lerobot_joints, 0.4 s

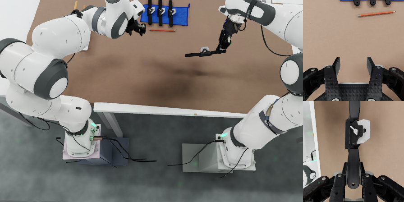R joints 54 -9 -44 -126 11 99 -76, 393 -283 157, -40 20 -89, 91 -4 -42, 24. L joints -10 -13 -26 -139 -11 146 -16, 466 151 154, 26 -17 -95, -13 -98 14, 57. Camera -299 25 1114, 37 2 -93, 7 -100 1
{"right_j1.pos": 54.3, "right_j2.pos": -8.6, "right_j3.pos": -43.9, "right_j4.pos": -125.8, "right_j5.pos": 11.0, "right_j6.pos": 99.4, "right_j7.pos": -76.0, "right_grip.pos": 27, "left_j1.pos": -10.2, "left_j2.pos": -13.2, "left_j3.pos": -26.2, "left_j4.pos": -139.0, "left_j5.pos": -11.1, "left_j6.pos": 145.7, "left_j7.pos": -16.2, "left_grip.pos": 65}

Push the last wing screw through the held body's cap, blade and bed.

{"right_j1.pos": 54.3, "right_j2.pos": -8.6, "right_j3.pos": -43.9, "right_j4.pos": -125.8, "right_j5.pos": 11.0, "right_j6.pos": 99.4, "right_j7.pos": -76.0, "right_grip.pos": 0, "left_j1.pos": -10.0, "left_j2.pos": -17.1, "left_j3.pos": -25.2, "left_j4.pos": -143.1, "left_j5.pos": -11.0, "left_j6.pos": 148.1, "left_j7.pos": -14.9, "left_grip.pos": 65}
